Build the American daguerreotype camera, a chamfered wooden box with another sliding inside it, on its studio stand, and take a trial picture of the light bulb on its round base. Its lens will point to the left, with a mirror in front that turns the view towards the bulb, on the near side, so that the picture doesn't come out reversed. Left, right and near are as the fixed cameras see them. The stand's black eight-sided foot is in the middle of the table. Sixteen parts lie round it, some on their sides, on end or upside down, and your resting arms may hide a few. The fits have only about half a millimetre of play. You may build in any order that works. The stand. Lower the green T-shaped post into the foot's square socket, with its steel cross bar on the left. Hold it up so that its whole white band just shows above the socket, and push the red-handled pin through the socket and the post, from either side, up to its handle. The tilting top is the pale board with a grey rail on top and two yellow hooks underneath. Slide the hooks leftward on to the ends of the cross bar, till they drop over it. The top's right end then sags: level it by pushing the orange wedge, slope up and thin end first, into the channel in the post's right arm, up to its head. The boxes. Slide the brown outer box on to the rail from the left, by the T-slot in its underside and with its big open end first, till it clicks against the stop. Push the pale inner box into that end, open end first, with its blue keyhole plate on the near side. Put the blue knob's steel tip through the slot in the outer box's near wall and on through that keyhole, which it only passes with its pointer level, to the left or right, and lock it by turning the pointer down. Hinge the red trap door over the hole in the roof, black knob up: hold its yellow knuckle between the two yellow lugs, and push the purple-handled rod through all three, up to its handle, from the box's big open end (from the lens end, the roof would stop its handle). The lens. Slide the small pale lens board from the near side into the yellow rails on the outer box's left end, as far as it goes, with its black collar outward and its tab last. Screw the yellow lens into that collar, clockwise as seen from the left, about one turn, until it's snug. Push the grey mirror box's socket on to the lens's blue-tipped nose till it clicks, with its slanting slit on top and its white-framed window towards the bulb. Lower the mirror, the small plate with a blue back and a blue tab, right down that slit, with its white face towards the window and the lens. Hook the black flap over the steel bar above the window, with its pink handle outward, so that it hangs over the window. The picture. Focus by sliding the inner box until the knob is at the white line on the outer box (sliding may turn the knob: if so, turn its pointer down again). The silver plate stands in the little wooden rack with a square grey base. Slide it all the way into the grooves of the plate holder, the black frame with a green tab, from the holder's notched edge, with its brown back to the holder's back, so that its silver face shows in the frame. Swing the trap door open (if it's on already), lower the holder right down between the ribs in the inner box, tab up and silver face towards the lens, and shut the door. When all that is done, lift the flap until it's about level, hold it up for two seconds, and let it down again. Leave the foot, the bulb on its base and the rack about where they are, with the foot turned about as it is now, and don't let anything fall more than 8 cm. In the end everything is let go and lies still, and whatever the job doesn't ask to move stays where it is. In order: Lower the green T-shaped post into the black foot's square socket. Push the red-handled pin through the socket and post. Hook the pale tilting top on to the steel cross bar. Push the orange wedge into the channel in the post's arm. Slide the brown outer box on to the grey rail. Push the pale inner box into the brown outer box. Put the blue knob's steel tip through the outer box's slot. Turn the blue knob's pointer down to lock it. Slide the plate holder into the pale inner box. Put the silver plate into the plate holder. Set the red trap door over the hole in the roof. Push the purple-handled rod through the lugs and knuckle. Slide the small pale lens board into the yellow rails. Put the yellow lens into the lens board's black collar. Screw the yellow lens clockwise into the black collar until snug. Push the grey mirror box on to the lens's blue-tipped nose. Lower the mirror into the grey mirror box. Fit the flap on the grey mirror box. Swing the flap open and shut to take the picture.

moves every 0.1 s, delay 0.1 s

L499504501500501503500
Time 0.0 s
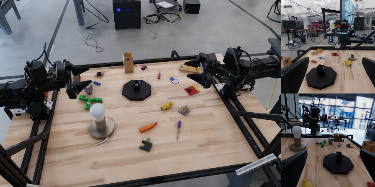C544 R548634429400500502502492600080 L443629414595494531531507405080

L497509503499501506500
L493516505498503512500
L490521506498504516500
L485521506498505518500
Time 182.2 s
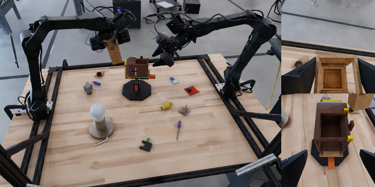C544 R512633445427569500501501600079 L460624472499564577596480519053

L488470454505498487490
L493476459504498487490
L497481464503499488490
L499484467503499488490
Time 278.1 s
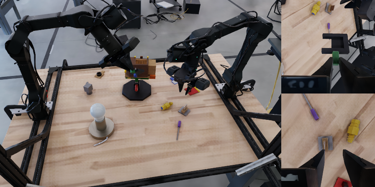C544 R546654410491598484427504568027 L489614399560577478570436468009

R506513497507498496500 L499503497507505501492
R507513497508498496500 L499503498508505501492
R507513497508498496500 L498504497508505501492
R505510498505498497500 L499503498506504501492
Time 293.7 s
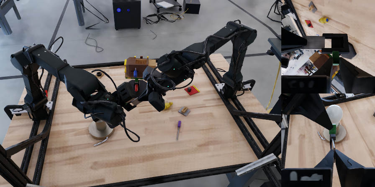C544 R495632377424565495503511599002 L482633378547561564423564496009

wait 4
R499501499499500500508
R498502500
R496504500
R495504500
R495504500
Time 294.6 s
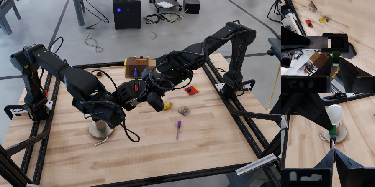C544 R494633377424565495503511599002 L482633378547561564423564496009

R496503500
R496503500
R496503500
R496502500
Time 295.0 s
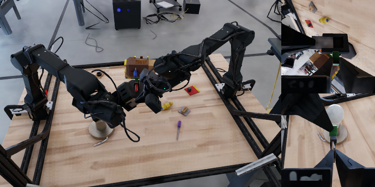C544 R492634377424565495503511599002 L482633378547561564423564496009

R496503500
R497502500
R497503501
R496502500
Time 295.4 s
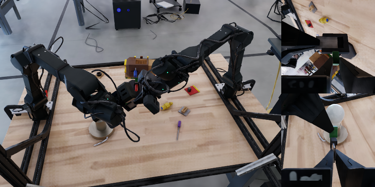C544 R491635377424565495503511599002 L482633378547561564423564496009

R496503500
R496503500
R497502500
R497502500
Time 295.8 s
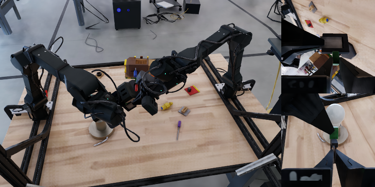C544 R490636377424565495503511599002 L482633378547561564423564496009

R497502499
R498502500
hold
hold
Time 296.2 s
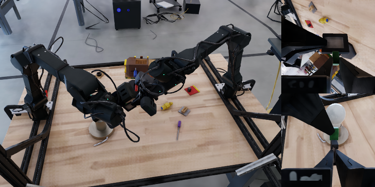C544 R489637377424565495503511599002 L482633378546561564423564496009

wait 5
R500500500500500500514
R500499499500500500508
hold
hold
hold
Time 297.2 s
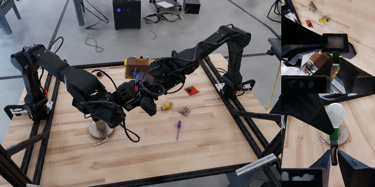C544 R489637377424565495503511599010 L482633378547561564423564496009

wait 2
R501499500
hold
R506497501
R511492501
R509493500
R509495503
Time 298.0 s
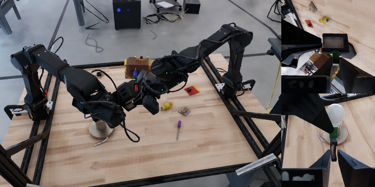C544 R492635377424565495503511599010 L482633378547561564423564496009

R512496503
R514495503
R514495503
R511496503
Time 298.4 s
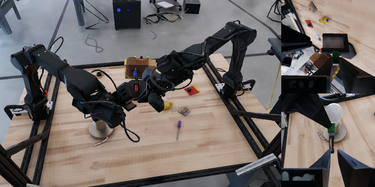C544 R497633378424565495502511599010 L482633378547561564423564496009

R510497505 L499500500499499500492
R512500506 L498499499
R514501506 L497499499498498499492
R514500506 L497499500
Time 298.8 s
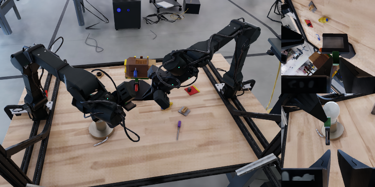C544 R501632380424565495503511599010 L481632378546561564423564494009

R514500506 L498499499499498499492
R513500506 L498499499499499499492
R513501506 L494497498495496497492
R513501505 L489495497492492495492
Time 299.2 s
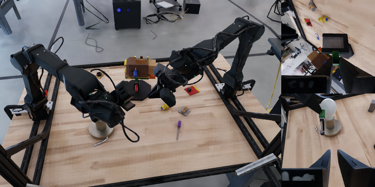C544 R506632383424565495503511599010 L480631377546562564425566490009

R511501505 L489494496492491494492
R506501504 L489494497491490494492
R502500501 L488494497489489493492
L492495498492492495492
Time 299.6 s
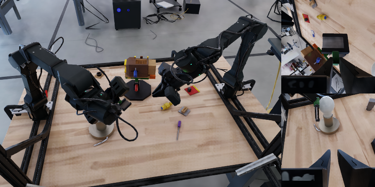C544 R509632384424564495503511599010 L475629376542566562434569471009

L493495499492491494492
L491494500490489493492
L489494500487486491492
L490494501487486491492
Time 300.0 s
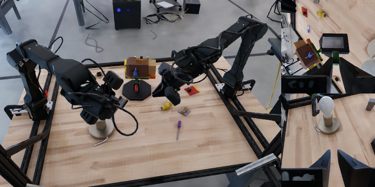C544 R509632384424564495503511599010 L472627376540570559447570452009

L492494501488485491492
L492494502488485492492
L492495503488485492492
L493495502488486492492
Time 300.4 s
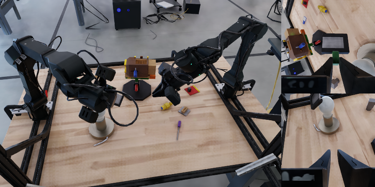C544 R509632384424564495503511599010 L468624377537575555467566432009

L495495502488486491492
L495494503488486491492
L496495503488485492492
L497495504488485491492
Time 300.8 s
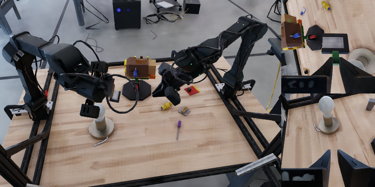C544 R509632384424565495503511599010 L467622377536579550490556418009

L496496504488485492492
L496496505489485492492
L496496506489484493492
L495496507489484493492
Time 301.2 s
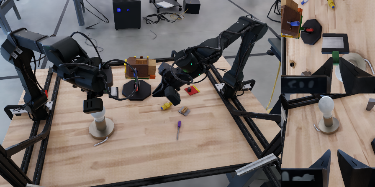C544 R509632384424565495503511599010 L465621379535582545511544411009

L496496507489484493492
L496496507489484493492
L497497507489484493492
L498497507489484492492
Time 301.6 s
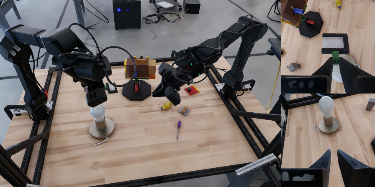C544 R509632384424564495503511599010 L464619382534585541535529411009

L499497507489485492492
L499497508489485493492
L499498508489484493492
L500497508488484493492
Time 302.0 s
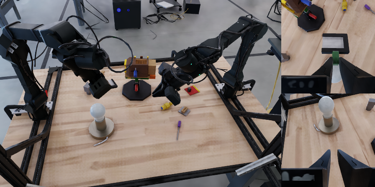C544 R509632384424564495503511599010 L463618385535587535556511418009

L501497509489484493492
L501498509489484494492
L502498510491483496492
L503498511491482498492
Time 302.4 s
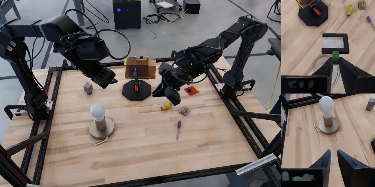C544 R509632384424564495503511599010 L463616388536588530573494432009

L507496509493484498492
L511496506493486497492
L511496505495488497492
L511497505495490497492
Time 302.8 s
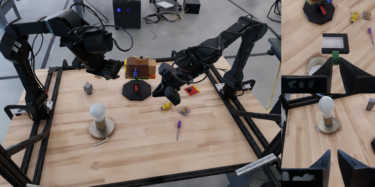C544 R509632384424564495503511599010 L466615392533590529586485451009

L512496505494491497492
L513496504493491497492
L511497504495493497492
L511497504495493497492
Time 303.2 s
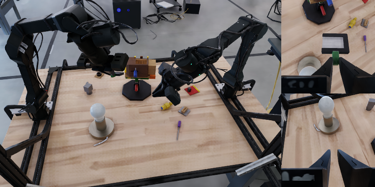C544 R509632384424564495503511599010 L472613394533591526591477466009

L512496505494492496492
L513496506494491496492
L510497506495492497492
L511498505494493497492
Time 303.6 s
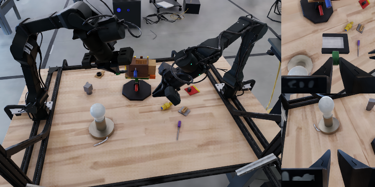C544 R509632384424564495503511599010 L476612396535591523593471476009

L511498506493493497492
L513497507493492497492
L511497507494493497492
L510498507494493497492
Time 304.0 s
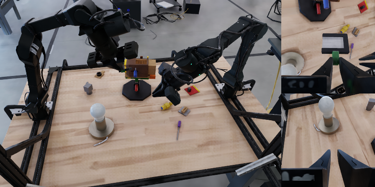C544 R509632384424564495503511599010 L480611398537591519593465489009

L510498508493492497492
L511497509491491496492
L508499506494494498492
L507500508493493499492
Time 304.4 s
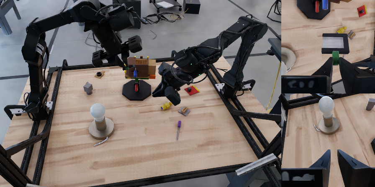C544 R509632384424564495503511599010 L485610402539591514592460504009

L507502510492492499492
L507503513490490498492
L505505512490490499492
L503506512489490500492
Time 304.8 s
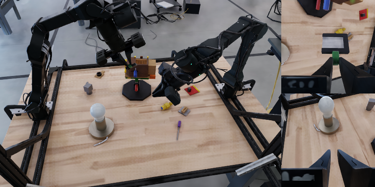C544 R509632384424564495503511599010 L487611405539592509590460518009

L502505511490491501492
L500502512490490500492
L498499513489489498492
L498499510491491499492
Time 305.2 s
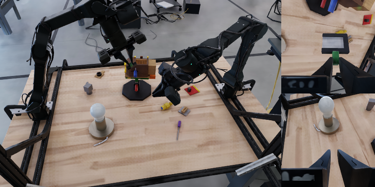C544 R509632384424564495503511599010 L487613411539592501585464538009

L496497509491491499492
L494495509489490498492
L495496509491491498492
L493500507491491500492
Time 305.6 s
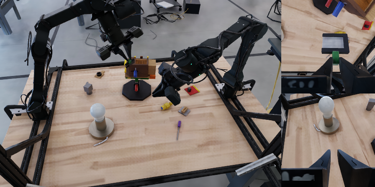C544 R509632384424564495503511599010 L486611415541591494579468552009

L490504506490490502492
L490504507491490502492
L490505505491490502492
L489507505490490503492
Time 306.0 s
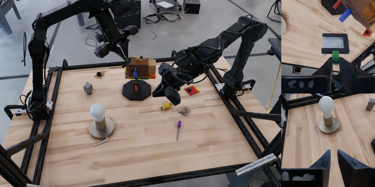C544 R509632384424564495503511599010 L482612417541591489571476566009

L490506505491491503492
L494505507491488500492
L497505511491485498492
L502505513492485496492
